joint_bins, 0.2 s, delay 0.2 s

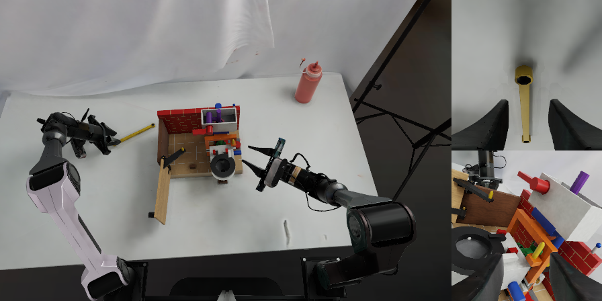R joints 10 98 -30 -55 -66 -6, 327 -84 191, 53 84 -13, 79 -43 45, 39. L joints 25 138 -106 -34 64 -78, 479 398 36, 25 -42 -87, 88 47 3, 33. Camera -7 -10 940, 42 0 -91, -3 -100 -1

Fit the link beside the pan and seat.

128 128 128 128 128 128 102 127 130 129 127 125 129 85
